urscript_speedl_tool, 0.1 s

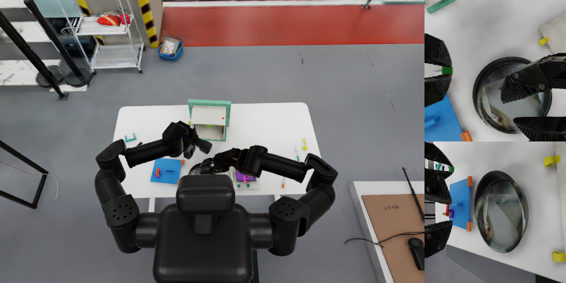R -64 1144 476, -71 70 4, -5 0 -100, 26. L -126 1167 568, 0 100 0, -50 0 -87, 11. Camera 1256, -1 87 49, 100 1 0

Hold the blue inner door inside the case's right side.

speedl(in_tool([-0.113, -0.004, 0.128, -0.02, -0.04, -0.01]), a=5) # right
rq_move(185) # right
speedl(in_tool([-0.013, 0.141, -0.012, 0.00, 0.02, -0.19]), a=5) # left
rq_move(255) # left
